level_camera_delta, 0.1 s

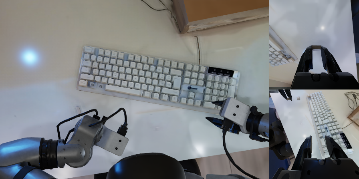R 199 852 84, -69 66 29, 39 0 92, 36. L -109 900 33, -5 100 2, -44 -1 -90, 21. Camera 945, 0 99 16, 100 0 0

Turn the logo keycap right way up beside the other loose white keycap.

R500500500500500500501 L480518493511503521489
